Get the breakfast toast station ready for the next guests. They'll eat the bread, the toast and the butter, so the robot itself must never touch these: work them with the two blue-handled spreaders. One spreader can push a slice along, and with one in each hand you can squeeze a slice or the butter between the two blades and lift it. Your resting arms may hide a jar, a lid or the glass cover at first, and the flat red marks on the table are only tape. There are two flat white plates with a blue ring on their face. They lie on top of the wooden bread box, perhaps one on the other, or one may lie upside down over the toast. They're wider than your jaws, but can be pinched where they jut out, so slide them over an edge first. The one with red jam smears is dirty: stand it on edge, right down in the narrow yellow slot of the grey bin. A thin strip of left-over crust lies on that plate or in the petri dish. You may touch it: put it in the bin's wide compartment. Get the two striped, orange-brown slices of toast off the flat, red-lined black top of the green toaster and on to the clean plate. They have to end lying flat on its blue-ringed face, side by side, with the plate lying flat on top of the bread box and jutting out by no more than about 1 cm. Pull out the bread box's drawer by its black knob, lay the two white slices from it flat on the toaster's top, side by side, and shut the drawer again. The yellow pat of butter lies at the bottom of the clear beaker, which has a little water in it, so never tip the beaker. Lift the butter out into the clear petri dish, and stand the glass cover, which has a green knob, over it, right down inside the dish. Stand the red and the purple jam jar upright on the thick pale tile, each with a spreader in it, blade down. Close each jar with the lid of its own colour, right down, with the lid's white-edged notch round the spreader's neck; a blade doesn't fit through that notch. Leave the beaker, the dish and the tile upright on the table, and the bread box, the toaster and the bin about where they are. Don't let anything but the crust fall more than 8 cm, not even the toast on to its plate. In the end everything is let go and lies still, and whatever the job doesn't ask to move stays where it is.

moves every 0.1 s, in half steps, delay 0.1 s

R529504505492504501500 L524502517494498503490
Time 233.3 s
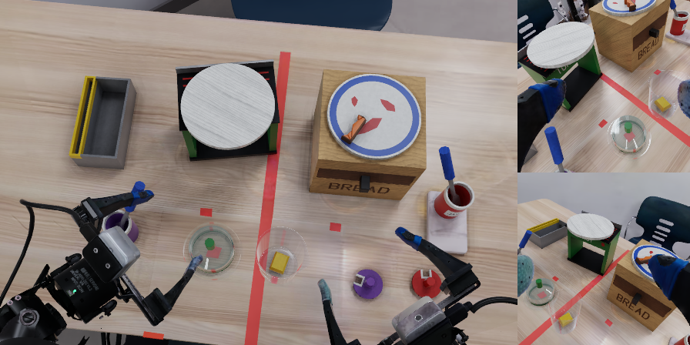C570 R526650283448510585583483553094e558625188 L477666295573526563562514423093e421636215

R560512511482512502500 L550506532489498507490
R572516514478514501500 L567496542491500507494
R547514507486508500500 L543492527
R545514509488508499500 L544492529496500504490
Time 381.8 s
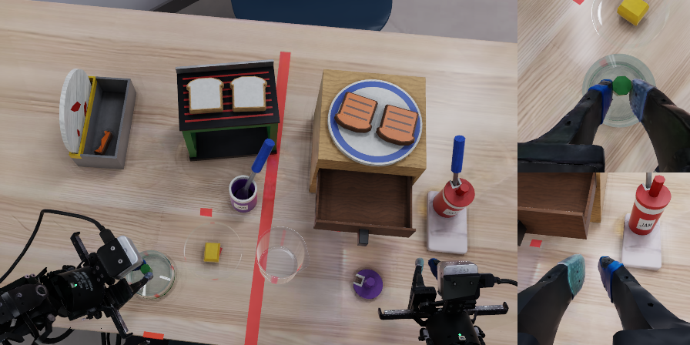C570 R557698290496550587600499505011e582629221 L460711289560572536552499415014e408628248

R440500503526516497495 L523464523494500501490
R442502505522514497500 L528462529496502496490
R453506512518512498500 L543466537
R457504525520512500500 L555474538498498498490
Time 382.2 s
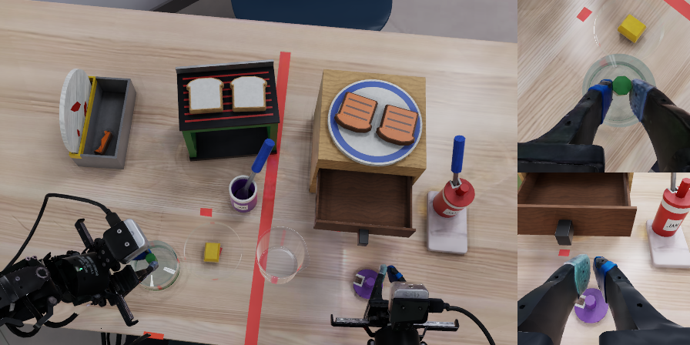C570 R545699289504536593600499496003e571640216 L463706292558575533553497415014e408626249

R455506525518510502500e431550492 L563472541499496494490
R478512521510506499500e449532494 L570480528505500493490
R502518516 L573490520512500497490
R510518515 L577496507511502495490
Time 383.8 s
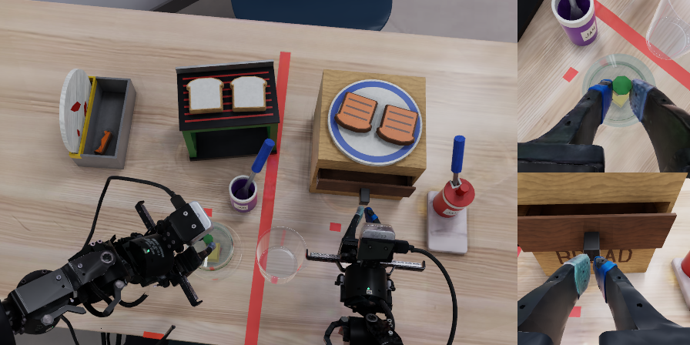C570 R539701312509526596600499491003e557653225 L484705299559572537553500415014e416639252

R504498516
R504500516
R504498520
R504498520
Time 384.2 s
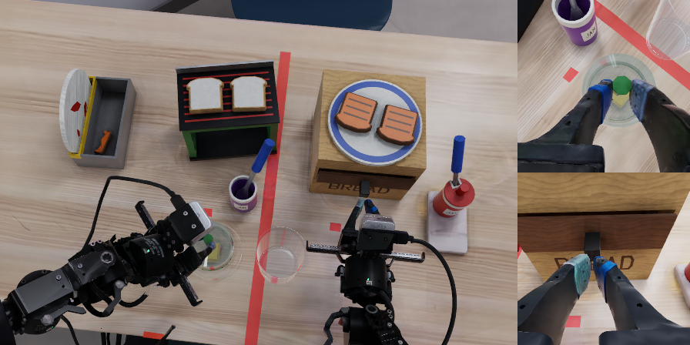C570 R540701316510526596600499490003e555654226 L484705299559571537553500415014e416639252

R503498512
R505498505
R504498504
R502498504
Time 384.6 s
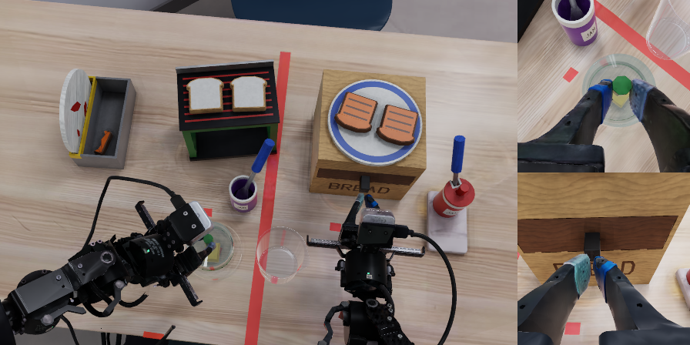C570 R540701317510526596600499490003e555655227 L484705299559571537553500415014e416639252

R504498504
R504498504
R502498504
R502498504
R502498504
R502498502
R502498502
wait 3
L498512500
L496524500500500504490
L496532496
L498530496
R497488478 L498524496
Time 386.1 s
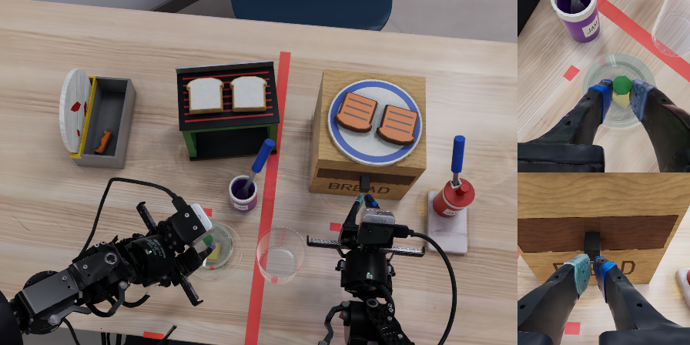C570 R540701317509526596600499491003e556654226 L484710299559572538553501415014e417641252

R495480454 L498520496
R469474455488492499514 L500512498498500500514
R444476470474484499514 L502506498
R425466493472478499525e509494493 L500502498498500500516
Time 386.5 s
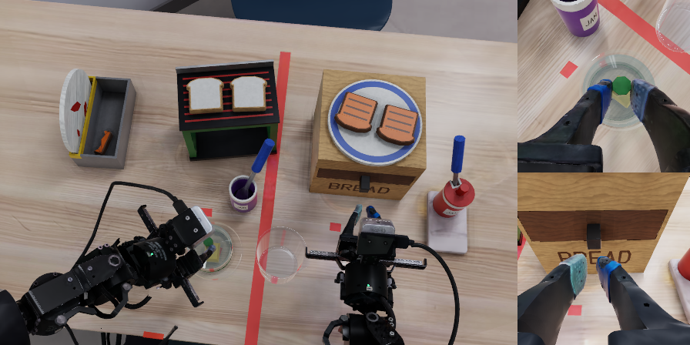C570 R536697311507534594600497494015e558653223 L483712299558572538553501415025e418642252

R419472499470476500518e496502504 L498504496498502500507
R451484498482488502510 L498504496
R447492498482486500517 L496504498
R433504496471482497517
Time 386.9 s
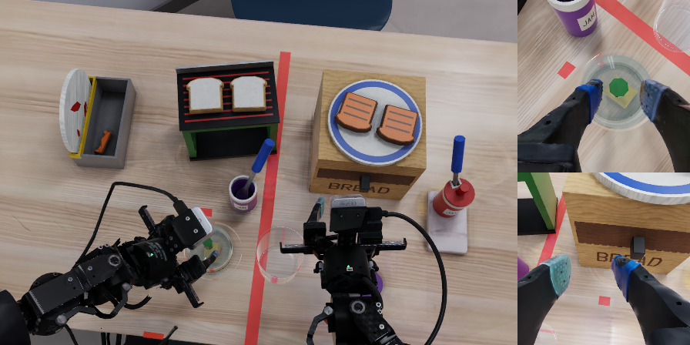C570 R527694312499548588600495504036e558653225 L484712299559572537553500415031e418642252

R418504502470478498521e466518532 L489480491
R418510502470478500513e453522532 L480460486
R421526497466478500511 L472448483500496500500
R430534502469480496506 L468448488502492500500
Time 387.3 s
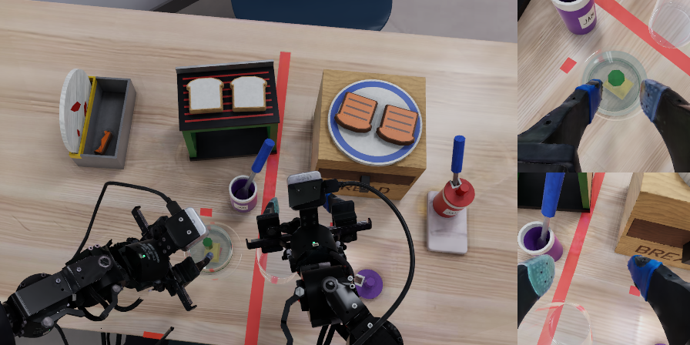C570 R512695313489565575598495519061e553655232 L481707297559572536553500415031e415638251

R451530496479486496500 L479466490
R453536493480486498500 L469468496500488500500
R447548492473482497500e456504533 L451462498500478498500
R447540494477484497500e457504531 L452466502502480500500
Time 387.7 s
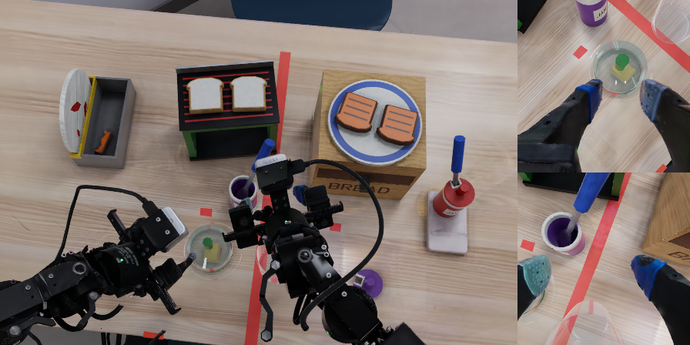C570 R502701314483576562596497529065e547657241 L474700296555572541560499420031e410630249

R465538496484492498500 L453468497500480500500
R478540503490494497500 L447462498500476498500
R482536498492494499500 L452468500500480502500
R487520493 L455468497500480502500
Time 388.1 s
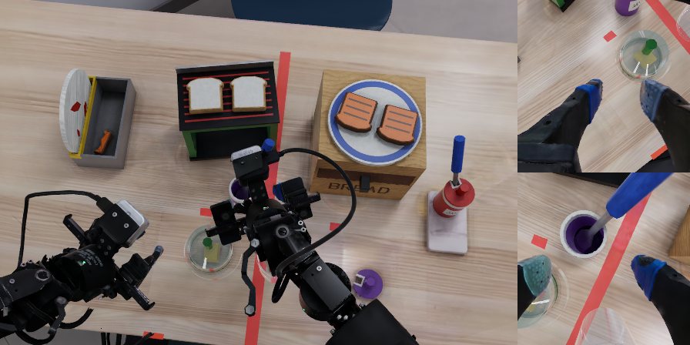C570 R497707316481582554594499534065e541657246 L462694297547573550573500431031e405618247

R493510489 L455464497502478498500
R493506489e509498507 L453468497502482500500
R493506489e511496507 L475482497500492500500
R499506492 L481486496498492500500
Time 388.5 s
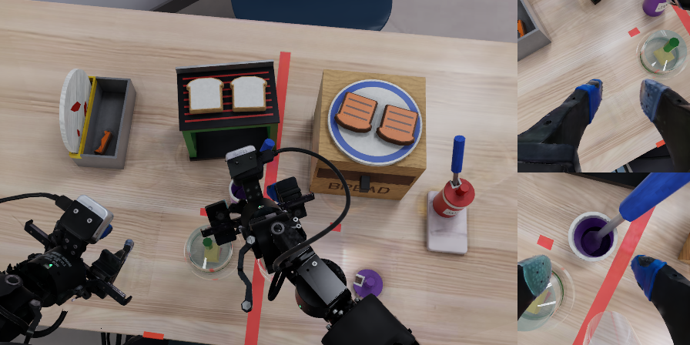C570 R494708316480582553593500536065e540657248 L453687297540572557582501442031e404607248

R501506492 L480484498500490500500
R499506492 L477484497500490502500
R499506492 L483490494498492500500
R500504496 L489492495498494500500
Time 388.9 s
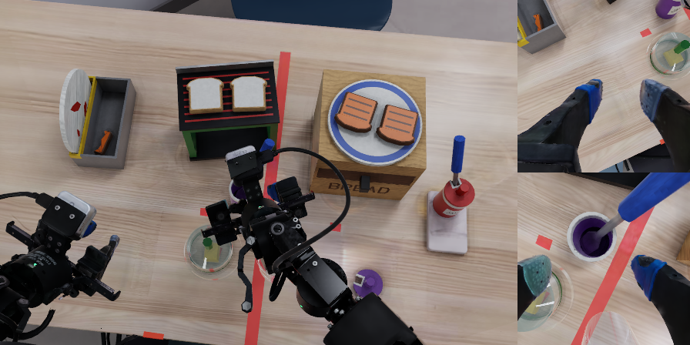C570 R495708316480582553593499536065e541656248 L449685297535572560586500449031e404602249

L489492495
Re509496511 L489492495500496500500
Re511496511 L489492495500494500500
R502498504 L491492495498494498500
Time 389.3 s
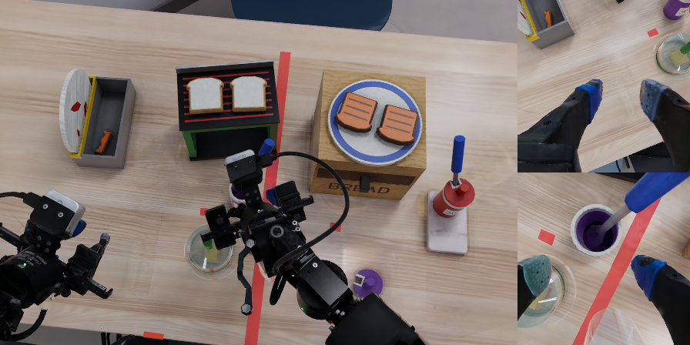C570 R494709315480583552593500537065e542656249 L446683297533572561587501451031e404599250

R500498504 L496496496
hold
L504500496
L504500496
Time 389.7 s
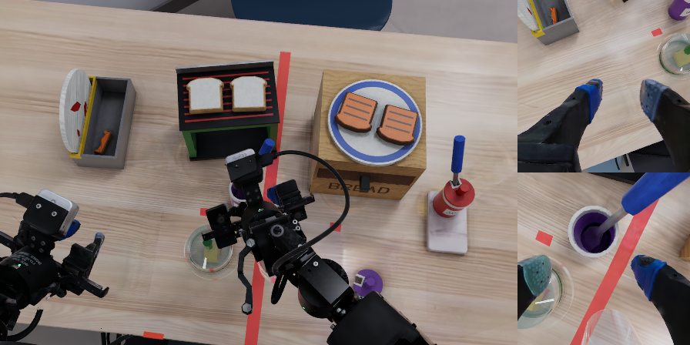C570 R495709315480583553593499536065e542656249 L445683297531572561589501454031e405598250

L504500498
hold
hold
hold
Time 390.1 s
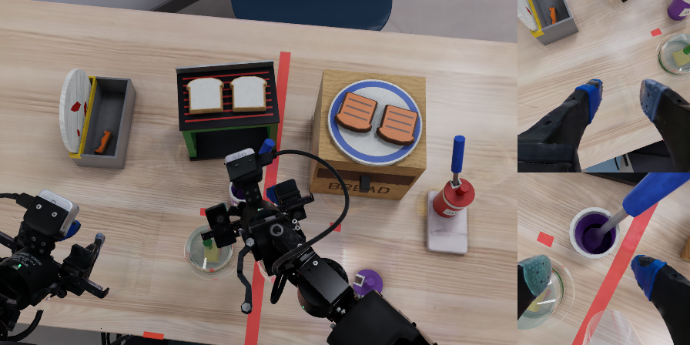C570 R495709315480583552593500536065e542656250 L445683297532572561589500454031e405598250

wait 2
R499512506
R496524515
R492530519
R486528520
R492524517
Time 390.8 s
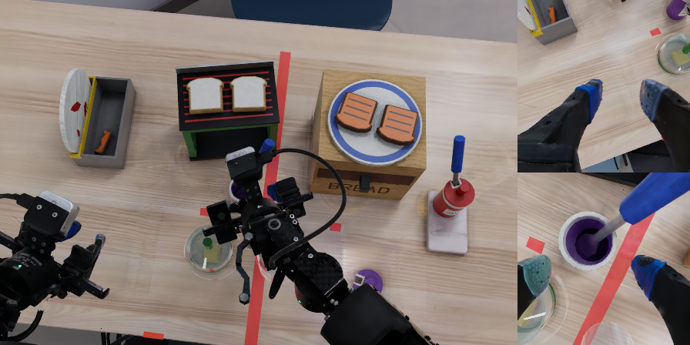C570 R495713318481583553593499536065e540655252 L445683297532572561589500454031e405598250

R493522511
R493516509
R491514509
R493508505500500500478e498492516
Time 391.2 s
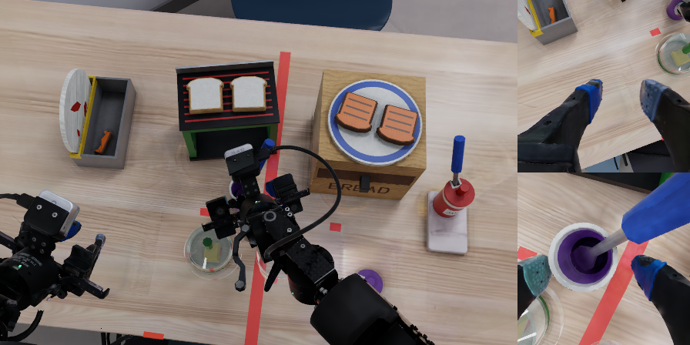C570 R494717321481583553593498536065e536655254 L445683297532572561589500454031e405598250

R494502501500500500478e504494514
R496498500500498500465
R502500500500500500477
R502500500500500500460
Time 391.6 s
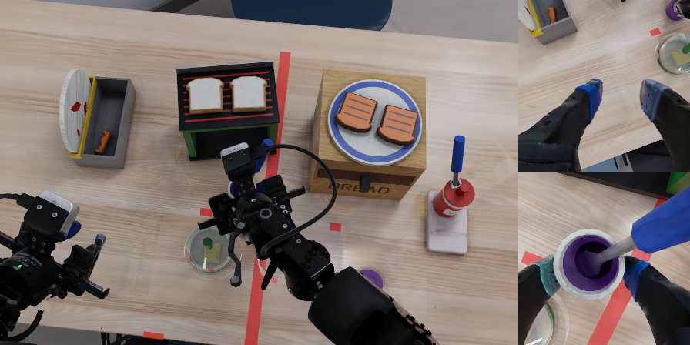C570 R492718321480583553593499536045e536654256 L445683297532572561589500454031e405598250

R500500500500500500460
R500500500500500500460
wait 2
Re507496507
R500494500e511496509
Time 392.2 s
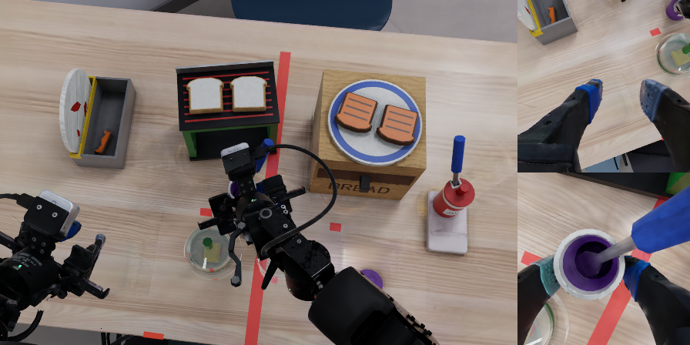C570 R492718321480583553593499536045e537654256 L445683297532572561589500454031e405598250

R502488500
R502470500
R498452502
R508440499504502504490
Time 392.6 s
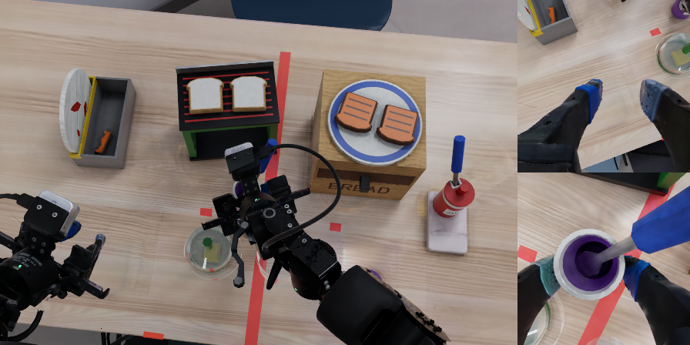C570 R494714320482584551594499535045e541653256 L445683297532572561589500454031e405598250

R521440493504504502490
R539448485504504502490
R544456477504504504490
R532470484504504504490
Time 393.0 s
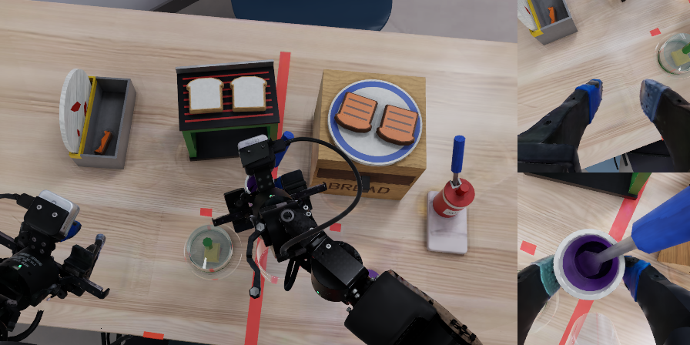C570 R501705319484583554594497533045e548653254 L445683297532572561589500454031e405598250

R534476484502504504490
R546476479502504504490e534500460
R542482483e524502463
R538490481500502502490
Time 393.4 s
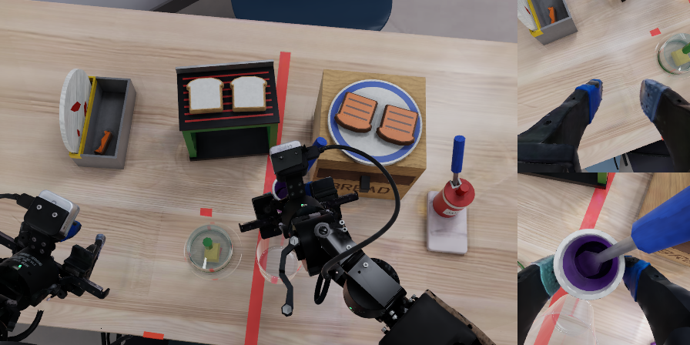C570 R513701314487582555596496528045e558652247 L445683297532572561589500454031e405598250

R546490479500502504490
R543490489
R543498487
R544500483503500506490
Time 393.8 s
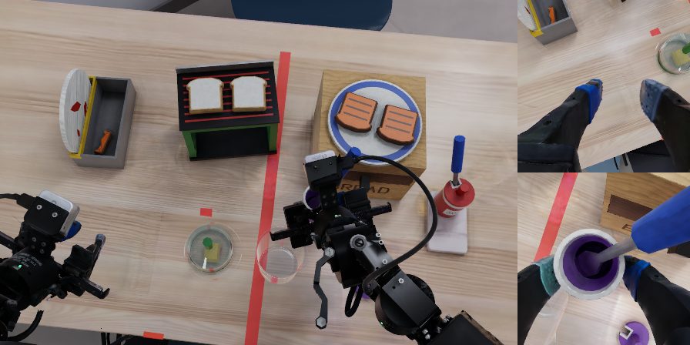C570 R521700312487582556596497527045e563650242 L445683297532572561589500454031e405598250

R547502486e522490467
R545504487e519490470
R547506486501500506490
R545508489
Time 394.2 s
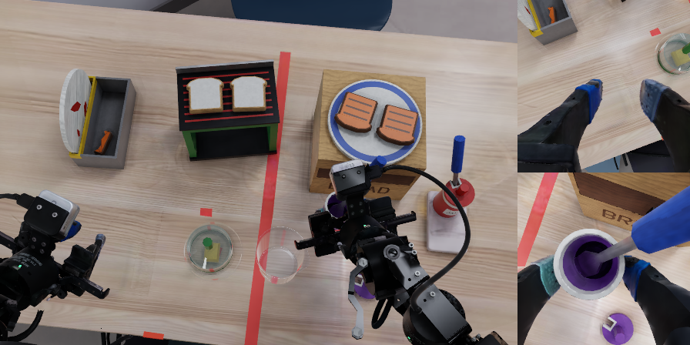C570 R532701309486581557597499526045e568647235 L445683297532572561589500454031e405598250

R547510490
R553512488498500504490
R549510490
R550510494
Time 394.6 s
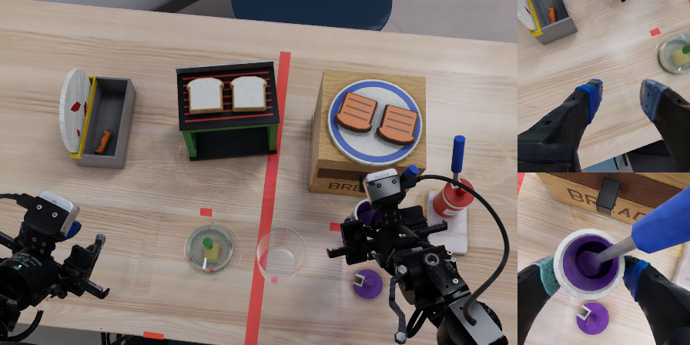C570 R544703306488582556597498524045e573643232 L445683297532572561589500454031e405598250

R553512492500502502490
R547510492
R554512494
R554510494
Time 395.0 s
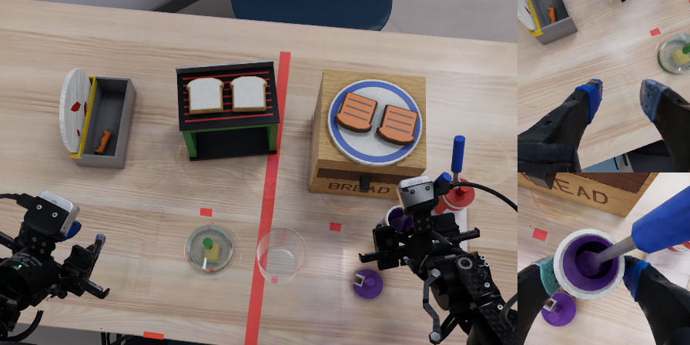C570 R552705305486582556597499525045e576640230 L445683297532572561589500454031e405598250

R550508496
R556510495498504500490
R554508498
R552506500
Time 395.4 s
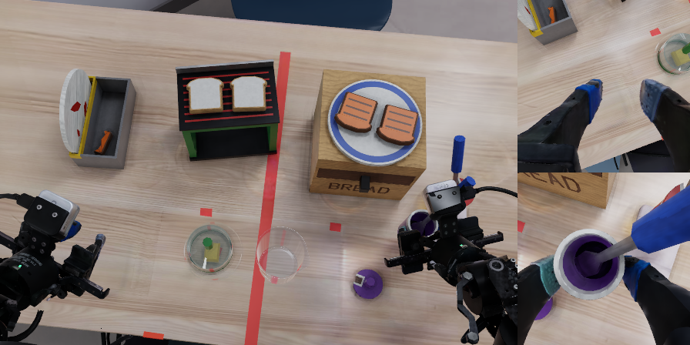C570 R561707304486582555597500525045e578637229 L445683297532572561589500454031e405598250

R548502500
R537498504500502502490
R541496507
R537496506
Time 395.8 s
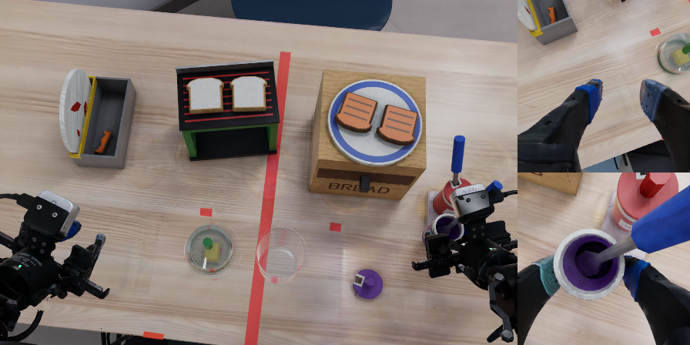C570 R571708303487583554597499524045e579635229 L445683297532572561589500454031e405598250

R521496506
R513502507
R507508507
R507512505
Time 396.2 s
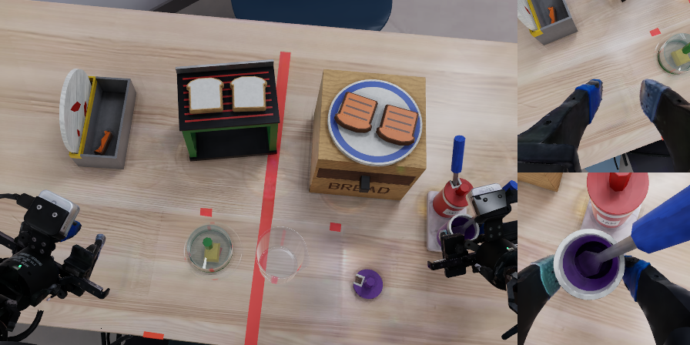C570 R577709303489583554597498523045e580635230 L445683297532572561589500454031e405598250

R502512504
R500508504
R498508504
R493510505
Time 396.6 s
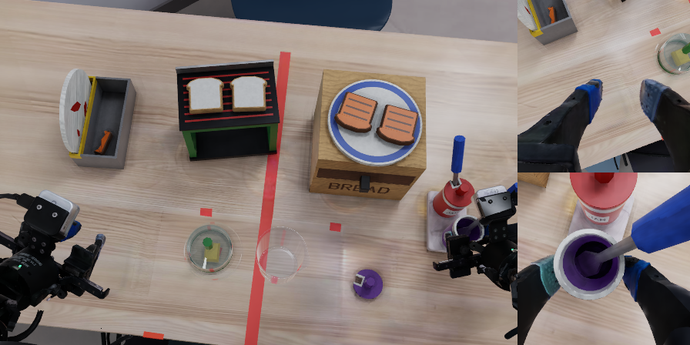C570 R578711303489583554597498522045e579636231 L445683297532572561589500454031e405598250

R493508505
R493502507
R495498507
R493498505
